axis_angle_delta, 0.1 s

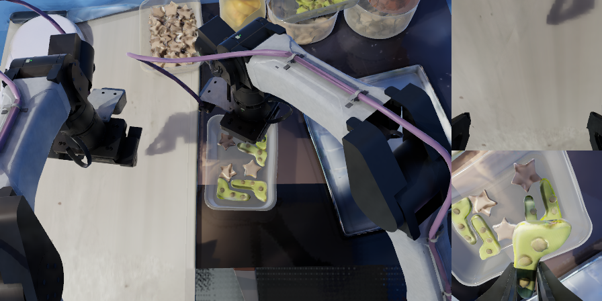R 361 -35 106, 0 1 -100, 78 -62 -1, 14. L 346 218 134, -1 0 -100, -29 -96 0, 89. Camera -1 8 860, 41 1 -91, -14 -99 -8

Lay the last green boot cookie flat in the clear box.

right position: -0.3 1.8 0.2; rotation: -0.03 0.02 1.00 16.4; gripper: 1.2
left rotation: 0.21 0.76 -0.62 0.1; gripper: 9.0
